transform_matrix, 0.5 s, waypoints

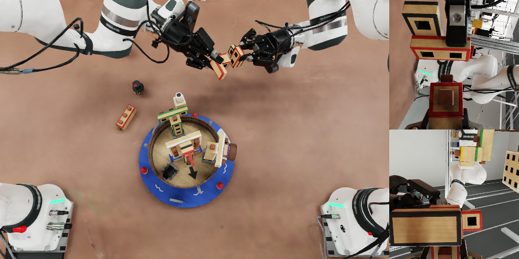R 441 -129 275, -45 87 22, -89 -45 -4, 31. L 395 -57 287, -55 -82 -15, 8 -23 97, 32. Camera 0 1 849, 32 1 -95, 1 -100 0
right matrix: -0.065 -0.890 -0.451 0.441 0.212 -0.454 0.865 -0.129 -0.975 -0.039 0.218 0.275; gripper: 0.031
left matrix: 0.832 0.079 -0.549 0.395 -0.520 -0.234 -0.822 -0.057 -0.193 0.969 -0.154 0.287; gripper: 0.032

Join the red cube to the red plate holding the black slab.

right gripper: 0.000
left matrix: 0.834 0.070 -0.548 0.403 -0.524 -0.209 -0.825 -0.063 -0.172 0.975 -0.137 0.292; gripper: 0.000
